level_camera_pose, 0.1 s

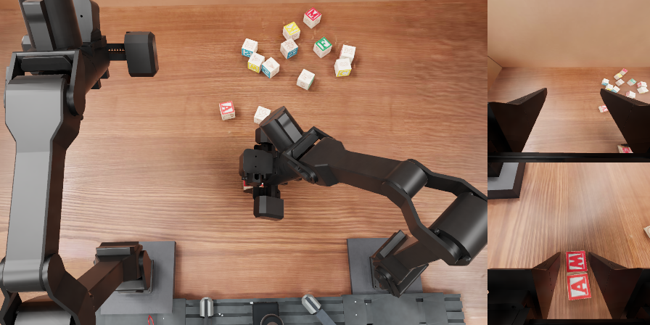R 5 862 245, -59 81 1, 3 0 100, 44. L -226 579 395, 0 65 76, 100 0 0, 86. Camera 894, -1 95 31, 100 1 0
R501715311441581501503500600044 L444645349500565576600500500086

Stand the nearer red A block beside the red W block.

R501710311441581501503501600045
